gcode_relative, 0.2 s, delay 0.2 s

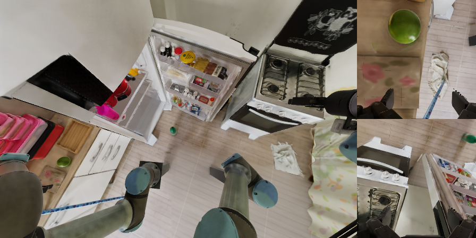R 376 -373 410, 46 0 -89, 3 100 2, 87. L -95 894 106, 0 0 -100, -16 -99 0, 88. Camera 126 82 850, 31 7 -95, 9 -100 -4

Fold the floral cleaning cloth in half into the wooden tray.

T2 G91 G1 X-0.1 Y-0.5 Z0.8 A0.0 B0.0 C0.0 S86.7
